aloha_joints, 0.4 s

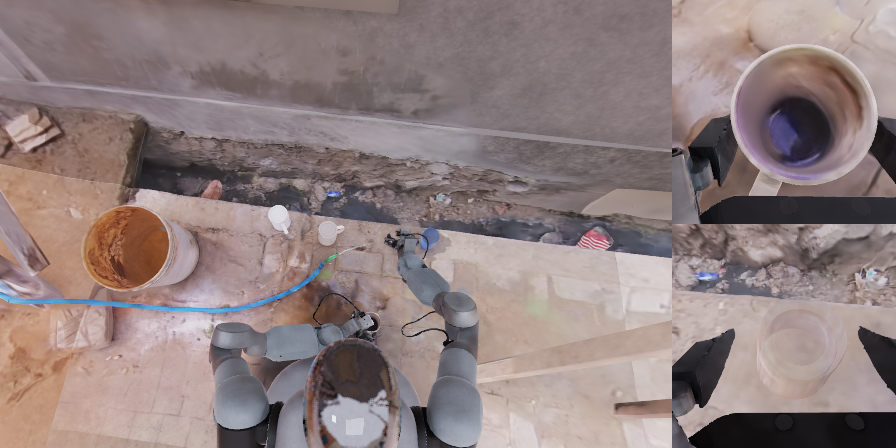R joints -10 71 -70 33 98 5 13, 699 -238 91, 74 1 -68, 0 -100 -1, 92. L joints 27 -67 69 -79 -49 13 -17, 310 -112 65, 32 -55 -77, -87 -50 0, 81. Camera 75 22 1609, 40 1 -92, 3 -100 0
[0.471, -1.172, 1.204, -1.372, -0.852, 0.233, -0.291, 0.88, -0.171, 1.239, -1.215, 0.568, 1.712, 0.080, 0.221, 1.00]

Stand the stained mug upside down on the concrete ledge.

[0.458, -1.112, 1.175, -1.488, -0.894, 0.257, -0.302, 0.44, -0.130, 1.069, -1.222, 0.896, 1.704, 0.090, 0.368, 1.00]
